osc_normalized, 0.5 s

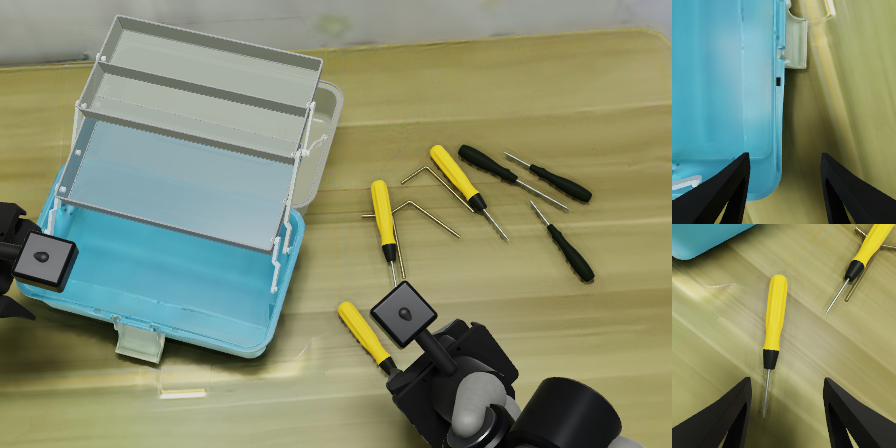R 368 -75 83, 48 30 -83, 63 -77 9, 44. L 447 295 106, -11 -32 -94, -96 28 1, 45. Camera 183 11 879, 38 -2 -92, -4 -100 0

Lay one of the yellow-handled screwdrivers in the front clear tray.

[0.049, 0.077, -0.125, 0.138, -0.043, -0.106, -0.01, -0.002, 0.006, 0.000, -0.001, 0.012, -0.006, -0.02]
